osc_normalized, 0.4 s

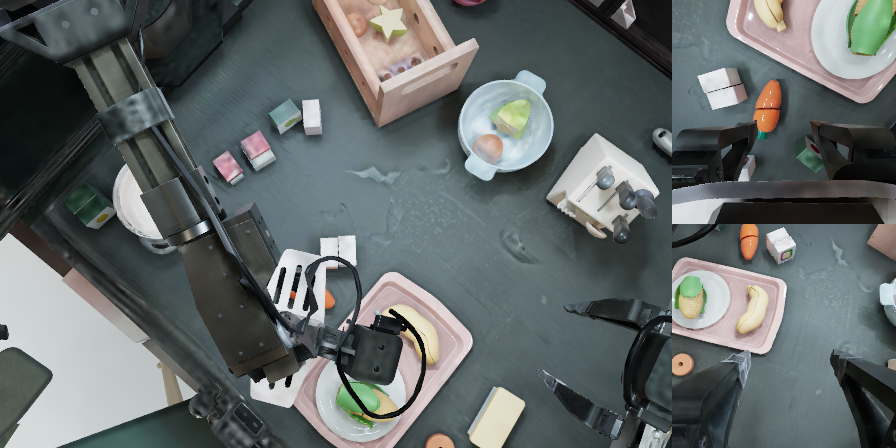R -4 -175 189, -18 69 -70, 97 26 1, 63. L -161 43 88, 9 -3 -100, -88 -47 -7, 51. Camera -107 17 731, 9 9 -99, 66 -75 -1

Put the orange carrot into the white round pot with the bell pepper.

[0.000, 0.000, 0.000, 0.000, 0.000, 0.000, -1.00, 0.044, 0.080, -0.050, 0.068, -0.002, -0.014, -0.65]
